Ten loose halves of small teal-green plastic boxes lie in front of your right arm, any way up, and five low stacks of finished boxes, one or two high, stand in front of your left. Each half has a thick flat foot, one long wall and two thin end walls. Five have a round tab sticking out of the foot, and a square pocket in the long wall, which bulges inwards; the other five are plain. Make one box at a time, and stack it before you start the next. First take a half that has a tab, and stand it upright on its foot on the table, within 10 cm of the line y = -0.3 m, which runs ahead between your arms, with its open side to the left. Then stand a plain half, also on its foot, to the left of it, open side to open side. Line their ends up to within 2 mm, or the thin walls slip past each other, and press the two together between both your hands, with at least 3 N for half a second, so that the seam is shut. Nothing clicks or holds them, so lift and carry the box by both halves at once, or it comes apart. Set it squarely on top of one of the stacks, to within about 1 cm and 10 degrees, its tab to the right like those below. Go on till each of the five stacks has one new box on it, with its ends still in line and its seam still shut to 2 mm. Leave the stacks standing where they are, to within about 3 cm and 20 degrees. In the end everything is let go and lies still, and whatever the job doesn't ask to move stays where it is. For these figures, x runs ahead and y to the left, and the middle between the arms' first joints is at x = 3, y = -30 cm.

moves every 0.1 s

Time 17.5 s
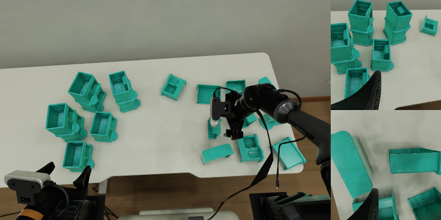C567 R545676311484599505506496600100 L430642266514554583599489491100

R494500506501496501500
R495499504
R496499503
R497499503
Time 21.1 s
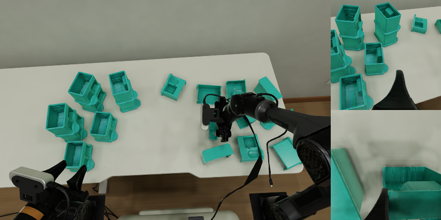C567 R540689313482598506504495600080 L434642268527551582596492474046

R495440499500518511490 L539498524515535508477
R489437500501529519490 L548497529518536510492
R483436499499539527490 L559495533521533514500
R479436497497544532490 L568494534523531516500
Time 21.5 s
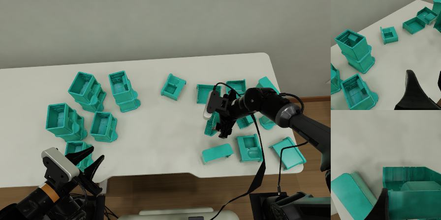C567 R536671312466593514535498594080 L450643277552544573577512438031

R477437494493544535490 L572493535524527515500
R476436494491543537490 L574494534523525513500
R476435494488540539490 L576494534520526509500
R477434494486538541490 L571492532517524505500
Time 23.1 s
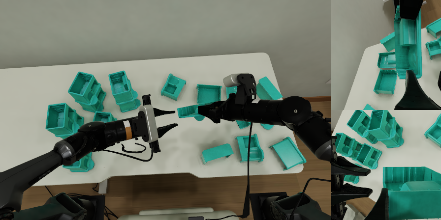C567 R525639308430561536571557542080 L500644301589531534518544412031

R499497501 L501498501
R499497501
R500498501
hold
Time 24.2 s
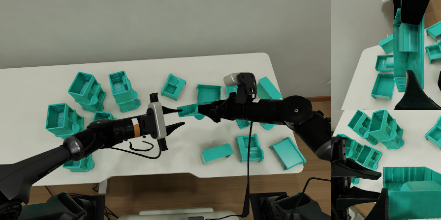C567 R525638309429561537571556543080 L507645303589532533518542411031

L524509509
L517507508
L509505505500498501489
L505503503501499501489
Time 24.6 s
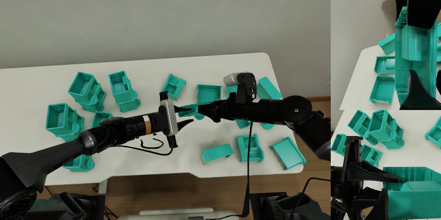C567 R525638309429561537571556543080 L512647305589532533518541411023

L502502501501499501474
L501501501501499501479
L500501500500499501493
hold
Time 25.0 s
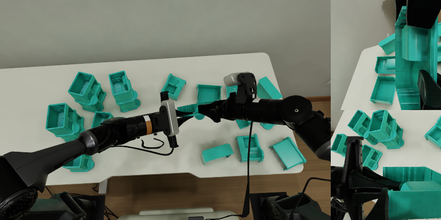C567 R525638309429561536571556543080 L513647305589532533518542411002

hold
hold
hold
hold
hold
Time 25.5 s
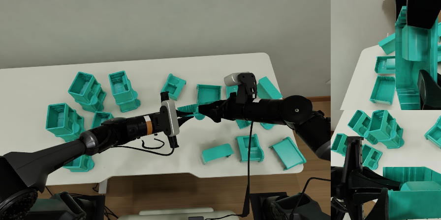C567 R525638308429561536571557543080 L513647305588533534518542411002

hold
R500499500500500500515
R501499499500500500515
R508492495499500500512
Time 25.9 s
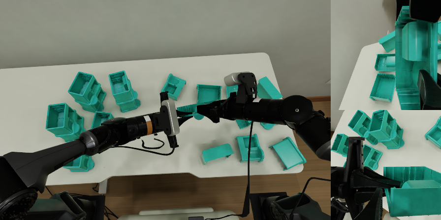C567 R525638309429560537571557543092 L512648306587534535519541411002

R516487491
R525495486491505500479 L500505500494496501498
R530508482483510500479 L498514501487490503498
R530531481470518502490 L493528503476480506498
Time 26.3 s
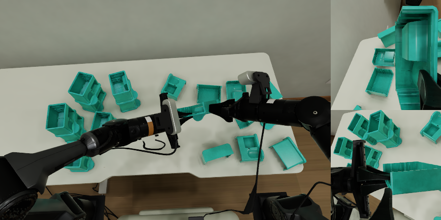C567 R532635305431562536572562531073 L512651306584540537525534409002

R529551481460524503500 L489539504468472509498
R527562480454528503500 L486546504464466511498
R526564481452530502500 L485549504463462511498
R526563481452531501500 L485548505465460511498
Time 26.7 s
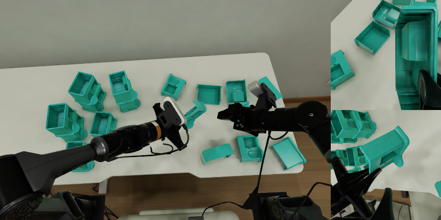C567 R540651301438574525570567477073 L508665307561565545557503418002

R525562480452531500500 L485548504467458512498
R524560479452531499500 L485547504471456512498
R524558478452530499500 L485545504475455514498
R523556478452530498500 L485544503478454514498
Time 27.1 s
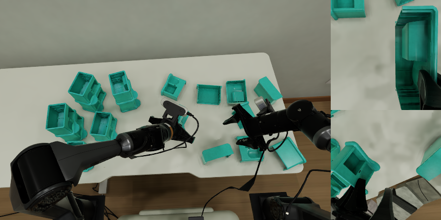C567 R548669297443582507552542425073 L503680308527586543590493457002

R522553477452529497500 L484543502480454514498
R517543478460523497500 L487541500485463512498
R513532481469517498500 L489538499490472510498
R508518486482509499500 L493529499495485506498
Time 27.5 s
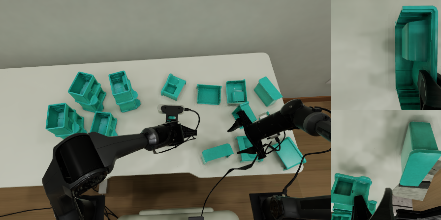C567 R553682293445583489529506405073 L499694308499594533600501498002

R505509490490504499500 L497521500498494503498
R503504492494501499500 L499511501
R502503492495500500500 L500505502
R502503492496499500500 L500501503
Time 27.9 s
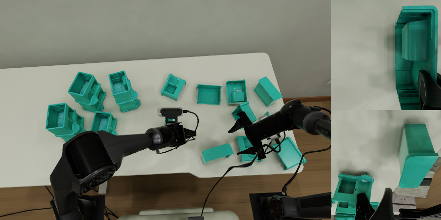C567 R553683293445582487527503404073 L499698307496595531600503503002

R502503492496499500500 L500500503
R501503493497499500500 L500501503
R501502495 L500501503
R500501496 L500500503
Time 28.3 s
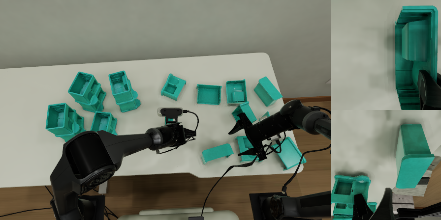C567 R554683292445582485528501404073 L499698307496595531600503502002

R500501497 L500500502
R500501498
R500501498
hold
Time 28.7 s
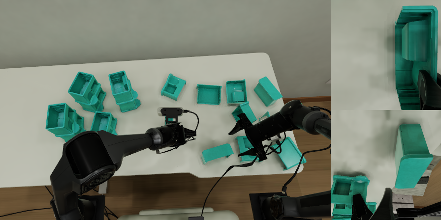C567 R554683291445582484528500404073 L499698307496595532600503502002

hold
hold
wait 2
R494507499 L500504500501500500498
R489514497 L499507499501500499498
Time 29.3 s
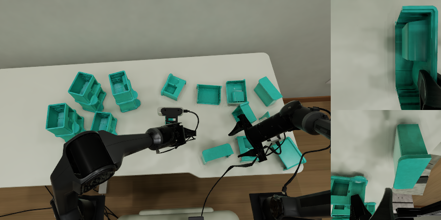C567 R553684290445582483528499404073 L499698308497595533600503501002

R483525495502501500500 L499510499
R478531497504501500500 L498512497501499499498
R478531499505501500500 L497510496
R480528501504501499500 L497507496
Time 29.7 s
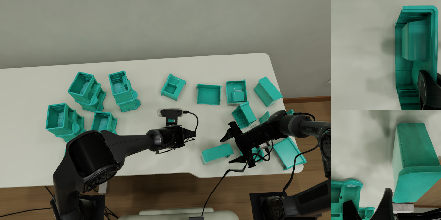C567 R547694287445582483528499404073 L499700308498594534600501502002

R486520502503501499500 L497504496
R491514503503501499500 L498503496
R495508503503501499489 L497501496499500501522
R496505503502500499489 L497500496499500501522
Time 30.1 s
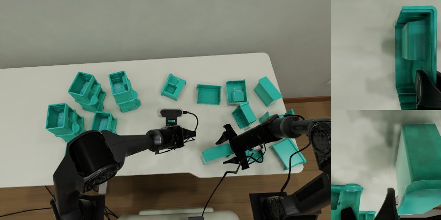C567 R544698287445582485527500404066 L499701308498594534600501502015

R498503503502500499460 L498489495499500500515
R499502503502500499460 L498478494
R499502504502500499460 L498473494
R499502503502500499460 L497473494
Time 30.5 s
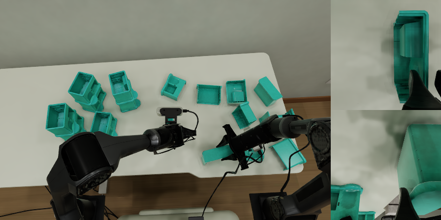C567 R544698287445582485527500404043 L499695307499594534600500502023

R500502503502500499460 L498481495
R501502503501500499460 L500488497
R501502502 L501493498
R501502502 L501495498
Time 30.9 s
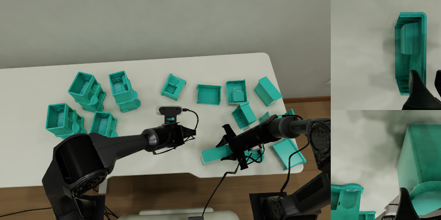C567 R543698287445582485527501404043 L498693307499594534600501502023

R501501502 L501495498
L501495498
L501496498
L501497499
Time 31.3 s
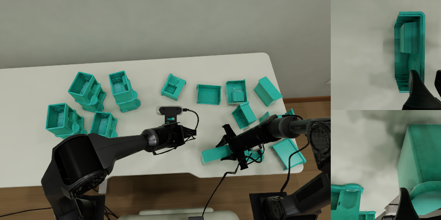C567 R543698287445582485527501404043 L499692306499594534600501502023

hold
hold
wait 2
R502493502 L497490498497495496507
R503485503 L494479496493489491507
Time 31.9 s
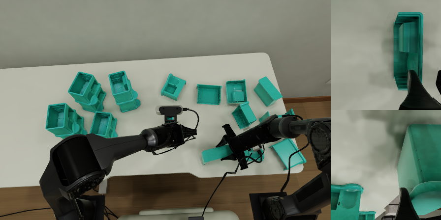C567 R544698287445582485527501404043 L499690306500595532600498504028

R506471504503498499490 L488459491486480481500
R507459504505496499490 L483445486480473473500
R502460501512486496490 L480437483476470467500
R499466500519477492490 L480435480474470464500
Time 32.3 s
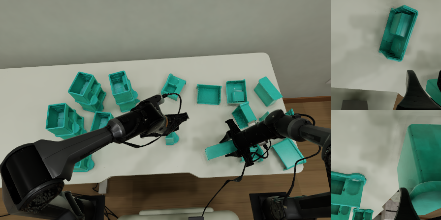C567 R545688289450586490535510407043 L495669303524596517588471537030

R493473501528468489490 L481435479476472461500
R491476504534464488490 L483433479478474459500
R489477508538462488490 L484432481482476456500
R489478508539461488490 L485431482484477455500
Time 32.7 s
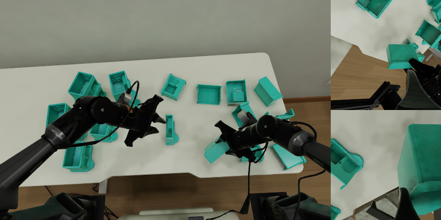C567 R541681290462593506571533438043 L489645297563577511551448569030

R488477506539461489490 L488444486489482462500
R488476507540461490490 L491457490493486470500
R486474508541462491490 L495479495496492483500
R485473509542462492490 L497494499498496493500
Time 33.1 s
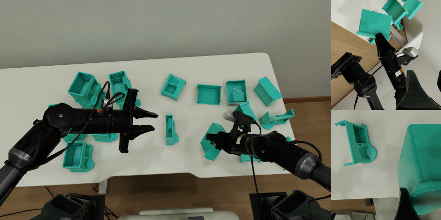C567 R536674292464588531591540492043 L486630294582554518522441577030

R482471510543462492490 L498502500
R481468510544462492490 L498505501
R478465510545463493490 L498505500
R476463510546463494490 L498506500
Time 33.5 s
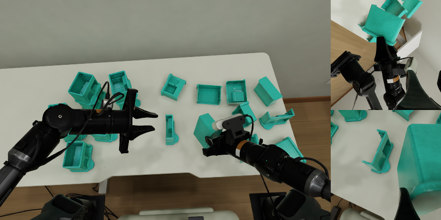C567 R530666295452571551585523547043 L486630294583553518521441578030

R473461509546464495490 L499505500
R472458508546464495490 L500503500
R470455507547464496490 L500501501
R469454506547464496490
